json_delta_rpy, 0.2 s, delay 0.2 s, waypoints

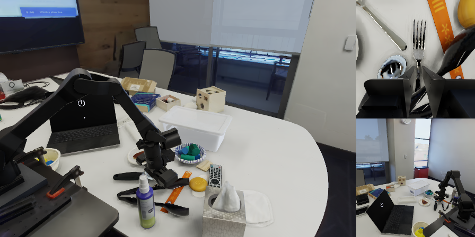R 360 -248 19, 12 -4 -99, -31 -95 0, 15. Camera -146 -633 616, 77 45 -45, 51 -86 0

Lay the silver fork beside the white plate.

{"arm": {"position": {"x": -0.2, "y": 0.1, "z": -3.1}, "rotation": {"roll": 0.0, "pitch": -0.1, "yaw": 0.0}}}
